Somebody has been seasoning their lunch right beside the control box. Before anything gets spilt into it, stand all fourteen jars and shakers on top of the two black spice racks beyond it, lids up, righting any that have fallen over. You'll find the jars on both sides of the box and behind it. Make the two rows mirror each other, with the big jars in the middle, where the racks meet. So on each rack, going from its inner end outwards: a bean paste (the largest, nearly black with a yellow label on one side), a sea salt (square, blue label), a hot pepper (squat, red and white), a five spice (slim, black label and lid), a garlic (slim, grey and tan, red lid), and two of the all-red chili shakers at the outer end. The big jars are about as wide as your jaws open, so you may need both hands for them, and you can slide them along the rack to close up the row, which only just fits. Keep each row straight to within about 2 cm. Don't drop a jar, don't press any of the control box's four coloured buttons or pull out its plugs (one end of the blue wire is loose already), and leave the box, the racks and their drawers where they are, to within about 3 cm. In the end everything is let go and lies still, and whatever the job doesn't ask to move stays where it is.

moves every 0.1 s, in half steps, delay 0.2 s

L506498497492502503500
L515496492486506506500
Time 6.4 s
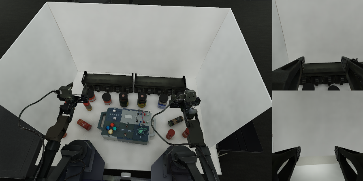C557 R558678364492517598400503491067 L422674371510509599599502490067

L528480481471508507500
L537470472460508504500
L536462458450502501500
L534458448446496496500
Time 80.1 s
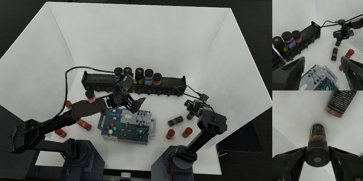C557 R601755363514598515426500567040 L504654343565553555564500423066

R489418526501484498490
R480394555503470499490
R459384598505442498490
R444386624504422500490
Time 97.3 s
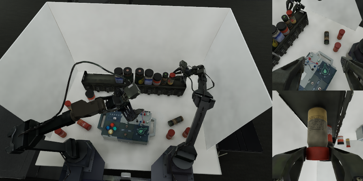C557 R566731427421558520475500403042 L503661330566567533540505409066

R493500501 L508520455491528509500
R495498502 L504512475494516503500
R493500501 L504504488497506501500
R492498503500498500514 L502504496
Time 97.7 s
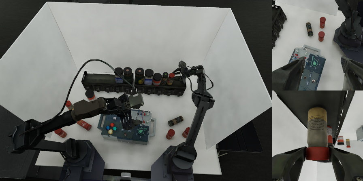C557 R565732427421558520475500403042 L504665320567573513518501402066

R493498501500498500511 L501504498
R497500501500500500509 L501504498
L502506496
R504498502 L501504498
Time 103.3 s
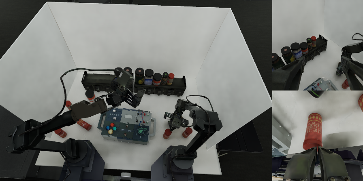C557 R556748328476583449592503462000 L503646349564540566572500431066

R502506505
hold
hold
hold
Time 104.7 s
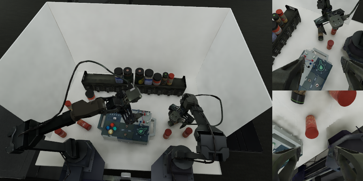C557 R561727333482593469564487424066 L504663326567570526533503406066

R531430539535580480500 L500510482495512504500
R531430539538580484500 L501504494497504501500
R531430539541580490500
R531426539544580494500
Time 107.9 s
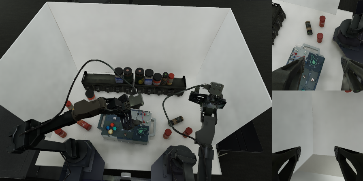C557 R586661355530530591405501531066 L504666320566574513520500402066

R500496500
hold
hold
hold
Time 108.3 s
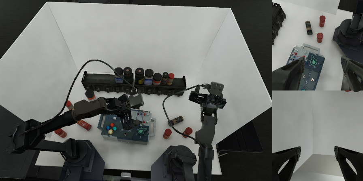C557 R586660355530530591405500531066 L504666320566574513520500402066

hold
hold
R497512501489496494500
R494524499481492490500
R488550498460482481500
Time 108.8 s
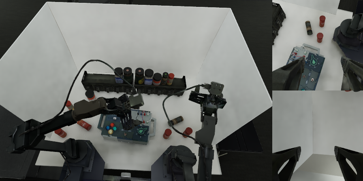C557 R586660356529530591405501530066 L504666320566574513520500402066

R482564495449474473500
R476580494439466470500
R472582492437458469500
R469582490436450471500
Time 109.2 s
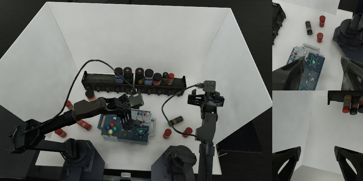C557 R585669355525548584404521516066 L504666320566574513520500402066

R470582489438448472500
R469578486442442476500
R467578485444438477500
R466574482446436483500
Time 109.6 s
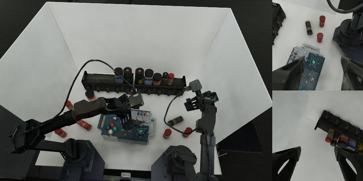C557 R581684354514574566412540474066 L504666320566574513520500402066

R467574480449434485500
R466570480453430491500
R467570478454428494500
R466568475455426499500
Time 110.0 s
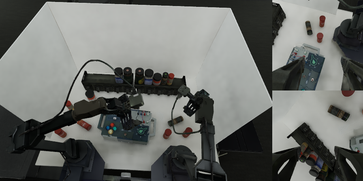C557 R576697351503591541438534430066 L504666320566574513520500402066

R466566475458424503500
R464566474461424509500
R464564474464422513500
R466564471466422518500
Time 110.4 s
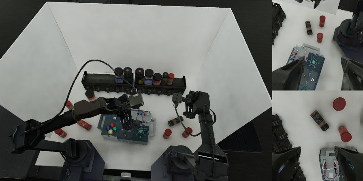C557 R572710347492599513479511403066 L504666320566574513520500402066

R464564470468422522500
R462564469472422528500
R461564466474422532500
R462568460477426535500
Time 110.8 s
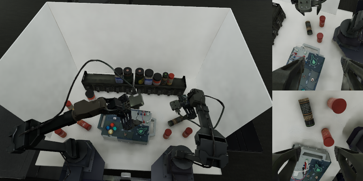C557 R567722344482597486528492404066 L504666320566574513520500402066

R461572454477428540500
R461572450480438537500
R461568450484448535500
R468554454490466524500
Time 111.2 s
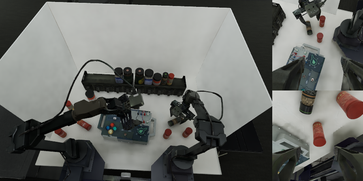C557 R562734340473589464570493429066 L504666320566574513520500402066

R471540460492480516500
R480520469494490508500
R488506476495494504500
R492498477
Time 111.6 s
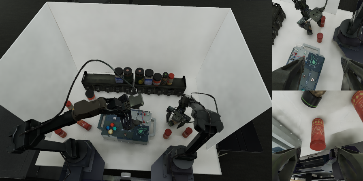C557 R558744336469584455583500444066 L504666320566574513520500402066

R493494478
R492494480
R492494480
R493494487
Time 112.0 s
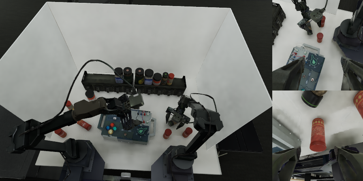C557 R558745335469583454584501445066 L504666320566574513520500402066

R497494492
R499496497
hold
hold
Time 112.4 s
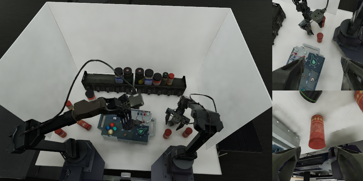C557 R557745333469582453584500446066 L504666320566574513520500402066

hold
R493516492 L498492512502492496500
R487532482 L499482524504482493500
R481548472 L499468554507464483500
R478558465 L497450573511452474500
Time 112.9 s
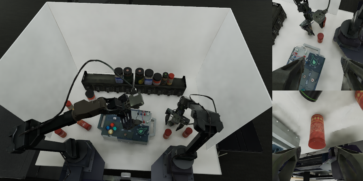C557 R556746332469583453584501446066 L504665321566574515523500403066

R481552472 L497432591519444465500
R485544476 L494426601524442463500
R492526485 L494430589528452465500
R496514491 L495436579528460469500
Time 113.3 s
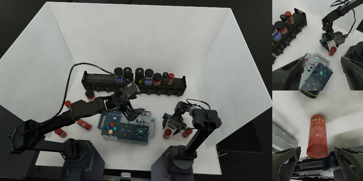C557 R553754328469583453584501446066 L504658334567562540552499414066

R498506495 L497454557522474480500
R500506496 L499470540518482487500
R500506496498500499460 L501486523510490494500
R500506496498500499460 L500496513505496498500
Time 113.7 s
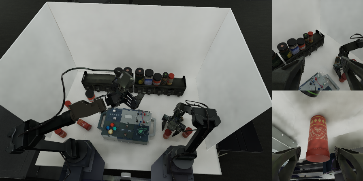C557 R552756327469583453584501446066 L503648347565543563570499428066

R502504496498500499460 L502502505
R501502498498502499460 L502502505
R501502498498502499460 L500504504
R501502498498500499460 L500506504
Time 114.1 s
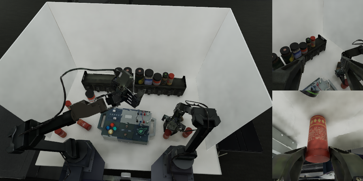C557 R552756326469583453584501446041 L503646348565540565571499430066

R501480498 L500504504
R502456496
R505424525500508500490
R510406553502514501490
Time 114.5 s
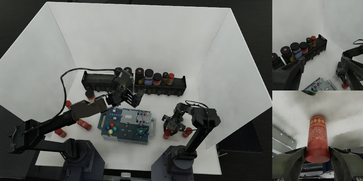C557 R552754326469582452584500446041 L503647349564540566572499430066

R525404603503528499490
R536408637503540499490
R545420659504552500490
R548430666504556500490
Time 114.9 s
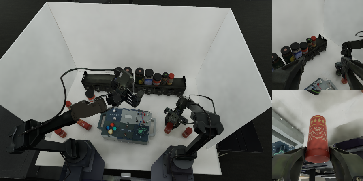C557 R554740336465582454578499438041 L503647349564540566572499430066

R552436668504560500490
R554436671504562500490
R557438670505566503490
R559438671506566501490
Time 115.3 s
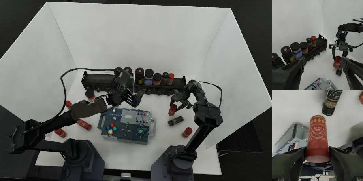C557 R561730363452582468553498415041 L503647349564540566572499430066

R561436670506570501490
R562432669507570499490
R563438667509574500490
R563442664510574498490
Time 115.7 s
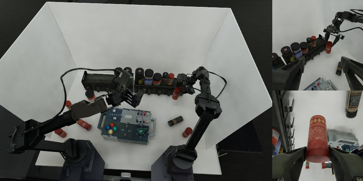C557 R570722392444582489513496401041 L503647349564540566572499430066

R549460643511564497490
R537476623513554498490
R520492583512534499490
R507498556512520502490
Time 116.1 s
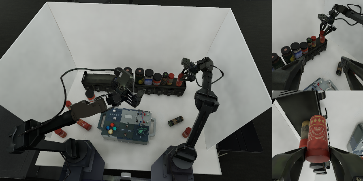C557 R579719417446583512471496404041 L503647349564540566572499430066

R499486531511508501490
R499476520509504500490
R497464514510502498490
R497462514510502498490
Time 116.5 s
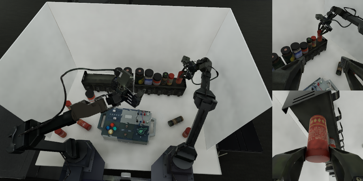C557 R581724425448583519461497408041 L503647349564540566572499430066

R498464512510502498490
R499466511509502500490
R502472505507500499490
R498474504
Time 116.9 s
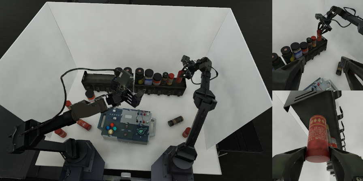C557 R580723426448583521460498408041 L503647349564540566572499430066

R504482502
R500490500
R498496499
hold
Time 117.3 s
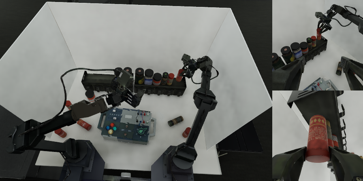C557 R580720427448582523460500408041 L503647349564540566572499430066

hold
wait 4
R491520500 L508510484495510504500
R482536500 L513518471493518510500
R480556499 L523528449488530514500
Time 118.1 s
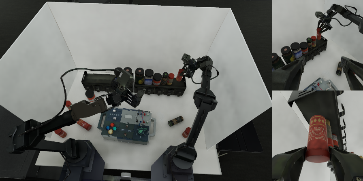C557 R580720426448582523460501408041 L503647349564540565571500430066

R485566499 L528538434484540517500
R485558499 L523532440486534513500
R484548501 L518522453489526508500
R487534500 L510514473491514504500
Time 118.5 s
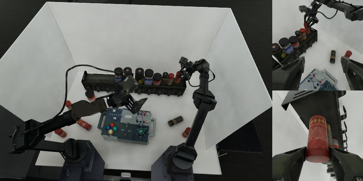C557 R578727427448582524460502408041 L506652340571550550557502418066

R489524499 L506506485495506502500
R495522497 L503502495
R498522495 L502498496
R497520496
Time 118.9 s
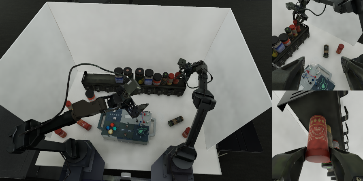C557 R576730427448582525460502408041 L508655336573554542550501413066

R499518497 L500498496
R499518497497500501514
R499518497496500500512
R498512499497500501511
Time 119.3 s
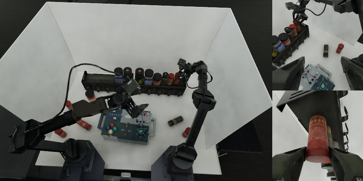C557 R576731427448582524460502408042 L508655336573554542550501413066

R496508498
R500504500
hold
hold
